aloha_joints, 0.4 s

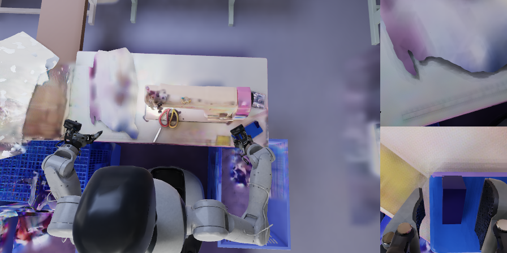R joints -111 -43 115 -102 -42 -39 50, 348 -429 37, 50 31 -81, 54 -84 1, 47. L joints 109 -79 -122 -134 52 -30 -60, 355 347 173, 79 -20 -58, -28 -96 -4, 121. Camera 221 -167 1245, 14 1 -99, 4 -100 0
[1.898, -1.386, -2.138, -2.337, 0.915, -0.529, -1.055, 1.00, -1.933, -0.752, 2.009, -1.787, -0.733, -0.672, 0.877, 0.39]

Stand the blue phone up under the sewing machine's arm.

[1.898, -1.386, -2.138, -2.337, 0.915, -0.529, -1.055, 0.98, -1.933, -0.752, 2.007, -1.784, -0.740, -0.677, 0.872, 0.35]
